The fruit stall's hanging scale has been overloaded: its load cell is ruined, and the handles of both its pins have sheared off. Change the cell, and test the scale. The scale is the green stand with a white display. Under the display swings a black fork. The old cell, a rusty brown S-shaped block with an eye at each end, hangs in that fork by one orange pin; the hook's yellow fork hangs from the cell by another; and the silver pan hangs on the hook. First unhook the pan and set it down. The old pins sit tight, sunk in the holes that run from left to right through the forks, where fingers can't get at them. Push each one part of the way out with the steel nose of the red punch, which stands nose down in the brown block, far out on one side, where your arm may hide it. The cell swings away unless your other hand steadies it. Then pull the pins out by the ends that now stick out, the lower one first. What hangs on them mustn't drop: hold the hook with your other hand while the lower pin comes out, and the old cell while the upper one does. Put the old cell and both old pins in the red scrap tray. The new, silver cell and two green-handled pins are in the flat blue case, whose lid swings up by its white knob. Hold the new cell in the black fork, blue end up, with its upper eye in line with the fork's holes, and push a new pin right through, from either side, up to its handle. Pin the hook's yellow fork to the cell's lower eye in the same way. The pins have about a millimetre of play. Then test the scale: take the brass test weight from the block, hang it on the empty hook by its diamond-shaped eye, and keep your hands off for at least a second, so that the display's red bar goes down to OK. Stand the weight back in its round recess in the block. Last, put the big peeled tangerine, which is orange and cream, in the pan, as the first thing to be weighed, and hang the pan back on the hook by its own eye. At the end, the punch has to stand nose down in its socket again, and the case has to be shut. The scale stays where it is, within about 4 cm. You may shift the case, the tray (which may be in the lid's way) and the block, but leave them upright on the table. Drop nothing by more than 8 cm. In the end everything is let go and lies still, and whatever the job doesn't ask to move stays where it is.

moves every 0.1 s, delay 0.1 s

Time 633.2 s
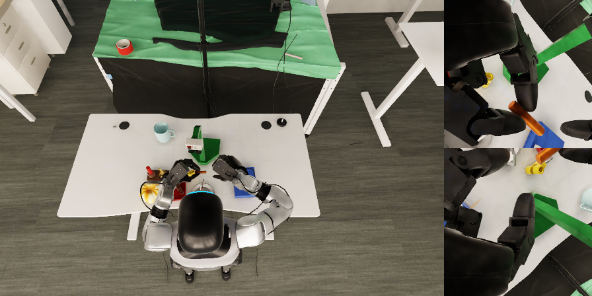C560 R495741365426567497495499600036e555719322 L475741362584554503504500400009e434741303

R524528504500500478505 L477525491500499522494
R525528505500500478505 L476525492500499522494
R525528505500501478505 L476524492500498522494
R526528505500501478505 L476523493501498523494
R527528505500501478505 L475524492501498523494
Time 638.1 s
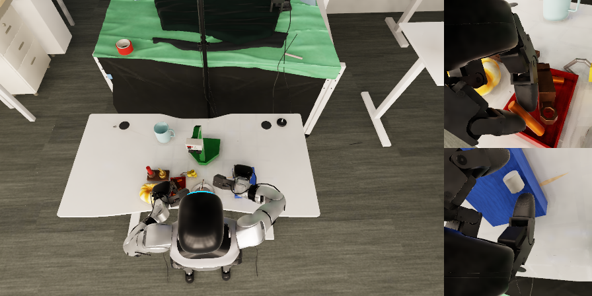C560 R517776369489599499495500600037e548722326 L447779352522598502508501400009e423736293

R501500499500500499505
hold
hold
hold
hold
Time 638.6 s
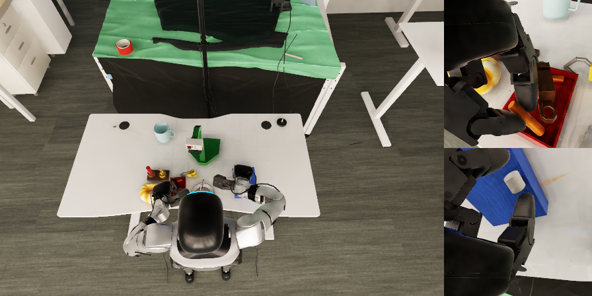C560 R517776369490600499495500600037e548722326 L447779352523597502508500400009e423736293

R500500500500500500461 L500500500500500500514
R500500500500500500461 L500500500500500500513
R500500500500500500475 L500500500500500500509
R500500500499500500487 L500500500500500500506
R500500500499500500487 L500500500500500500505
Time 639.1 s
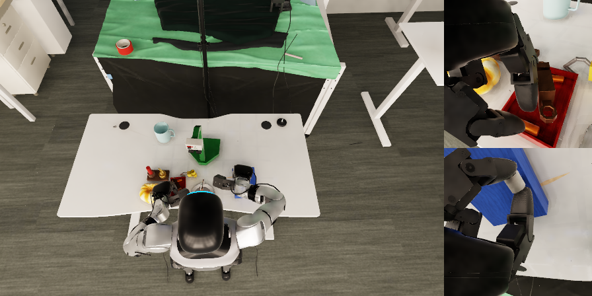C560 R517776369490600500494500600018e549722326 L447779352523597502508500400011e423736293

R500500500500500501487 L500500500500500500505
R500500497500495500490 L501485500500500498505
R499500494500490499490 L501470500500500495505
R499500492500486497490 L501460501501500494505
R498501490500482497490 L502463501501500488505
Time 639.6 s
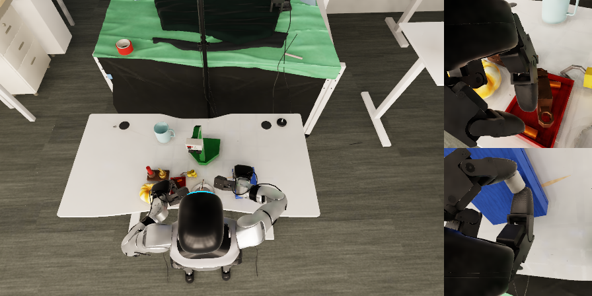C560 R518776369492600499488500599018e550720326 L448773352526597502507500400011e421734292

R498501488500479497490 L504467501501501482505
R497501486500477498490 L505469502501501478505
R497502486500477498490 L506468504502501477505
R497502485500477498490 L505468504502501477505
R498502485500476497490 L505469503502501477505
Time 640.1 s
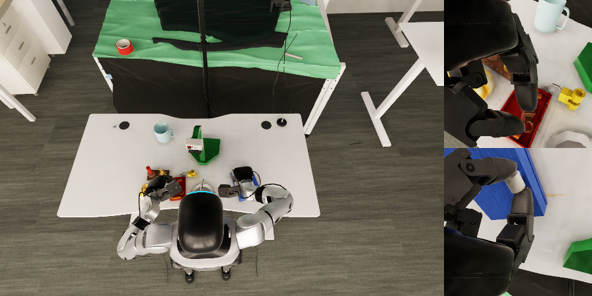C560 R519776364497600499460500592018e554716325 L450760352551586502507499400012e419732289

R499502485501476497490 L506469502502501477505
R501502485501477497490 L506469502502501477505
R503502486502477497490 L505469502502501476505
R505502487502478497490 L505469502501502476505
R506502488502478497490 L504471502501501477505
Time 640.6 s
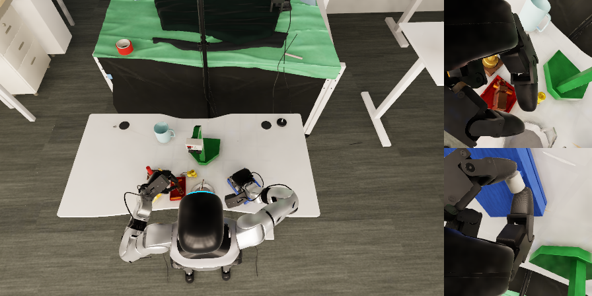C560 R519776359502600501431500573018e557711323 L452747353578563504505500400012e420734288

R506501489502480498490 L504474501501501480505
R505502491502485499490 L503479501501501485505
R507502492502485499490 L501488501501501492505
R508501492502482498490 L501495501500500496505
R507501494502487498490 L500498500500500498505
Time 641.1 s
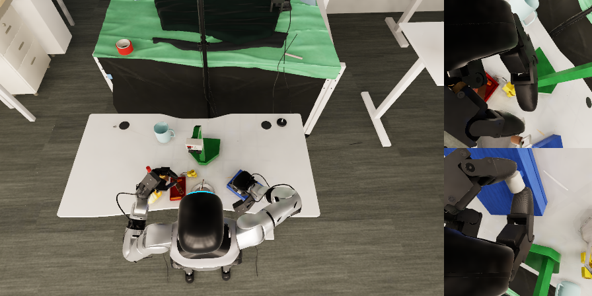C560 R521776355503600505416500554018e559709322 L454739353590544503504500400012e422735288

R507501494502488498490 L500498500
R507502494502488499490
R508502494501487499490
R509502495501487499490
R510501495502487499490
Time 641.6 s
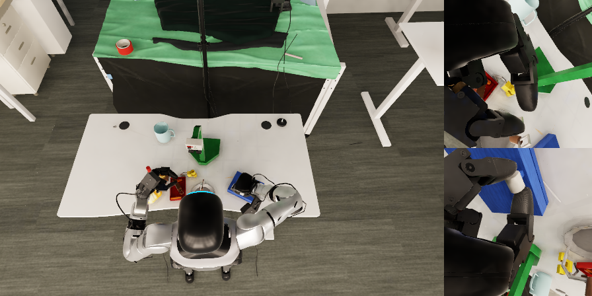C560 R524776353503599511405500532018e559707322 L454739354591542504504500400012e422735288

R510501495502487499490
R507501496501492499490
R504501498500497500490
R503502499
R502502499
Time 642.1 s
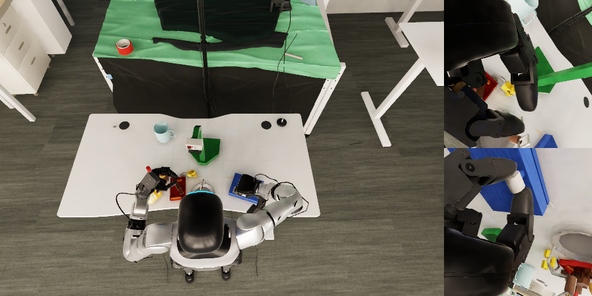C560 R526776352502599514402500518018e559706322 L454739354591542504504500400012e422735288

R502501499
R502501499
R502501499
R502501499
R502501499
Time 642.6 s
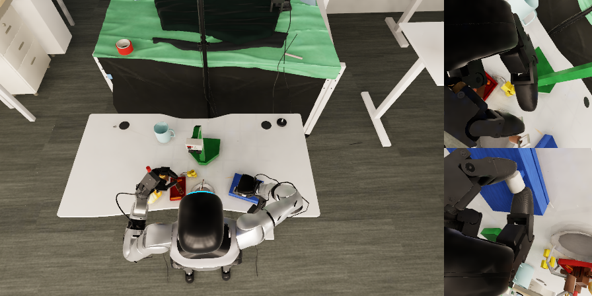C560 R526776352502599514402499517018e559706322 L454739354591542504504500400012e422735288

R501501500
hold
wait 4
R501501499500500499532
R501501499500500499532
R500497499499508501523
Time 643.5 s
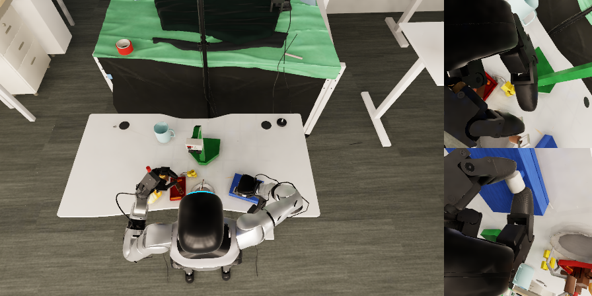C560 R527776351503599513402500518023e559706322 L454739354591542504504500400012e422735288

R498492502499515504516
R495490502499521506512
R494490503499522506509
R494492503500523506507
R494494503500523506506
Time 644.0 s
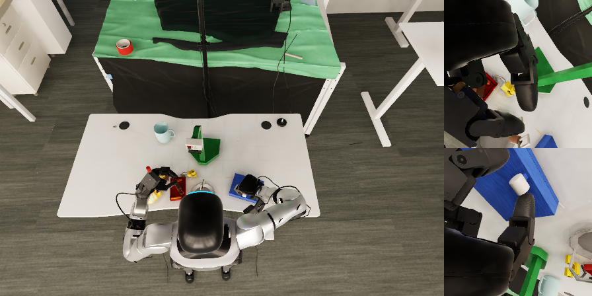C560 R528775351503600508410499543038e561706319 L454739354591542504504500400012e422735288

R495496503500523506506
R496496504500522505505
R496496504499522505505
R496496504499523505505
R496496504500523505505
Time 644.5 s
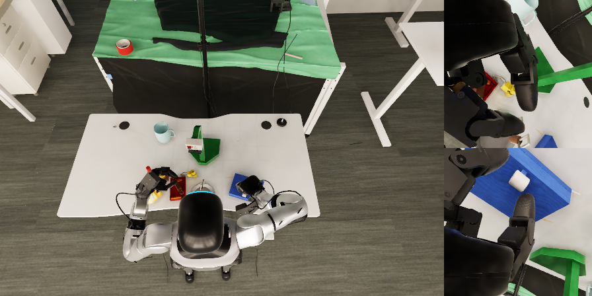C560 R528774351499600505430496572038e563707316 L454739354591542504504500400012e422735288

R495496503500522506505
R495496504500522506505
R495496504500522505505
R495495504500522505505
R496495504500522505505
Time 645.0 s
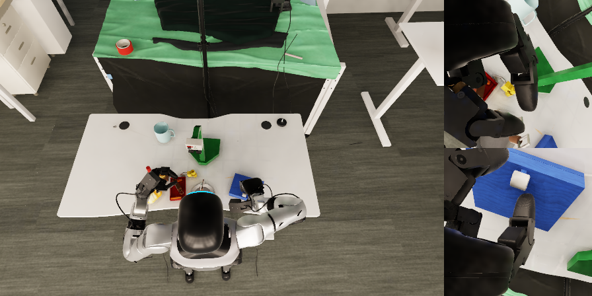C560 R528775351495600502461496592038e562711315 L454739354591542504504500400012e422735288

R496495504500522505505
R496496504501522505505
R497496504501523505505
R497495504501523505505
R497497505500522504505
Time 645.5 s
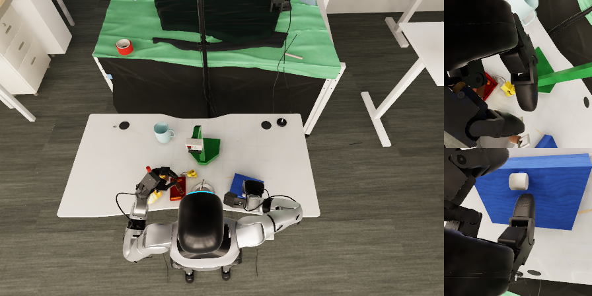C560 R528775351489599501496498600038e560717315 L454739354591542504504500400012e422735288

R497499505500522504505
R499501506500521504505
R501502506501521503505
R501500506502515502505
R500498505502508501505
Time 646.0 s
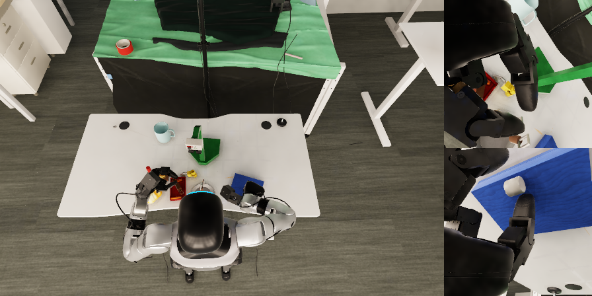C560 R527778351484599502528503596038e557725313 L454739354591542504504500400012e422735288

R500496505503503500505
R498496504503500500505
R498496503502500501505
R498497503502499501505
R498497503502499501505
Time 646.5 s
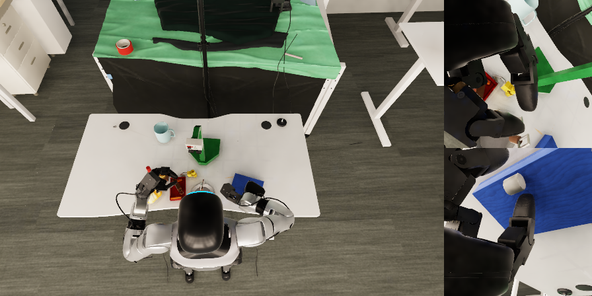C560 R527777351484599503533502594038e556727312 L454739354591542504504500400012e422735288

R498498502502499500505
R499498501501500500505
R500499501501500500505
R500500500500500500505
R499500500500500500505
